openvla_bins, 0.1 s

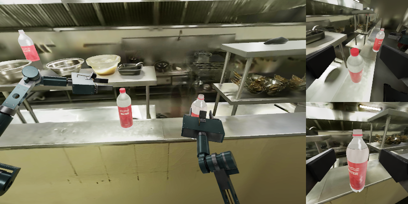R 218 48 671, 23 -49 84, 97 12 -20, 80. L -225 -88 721, 86 -1 51, 46 47 -76, 80. Base. Head 0 31. Camera 615, -1 -86 -52

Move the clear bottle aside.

130 121 138 128 128 128 255 128 128 128 128 128 128 255 128 128 128 128 128
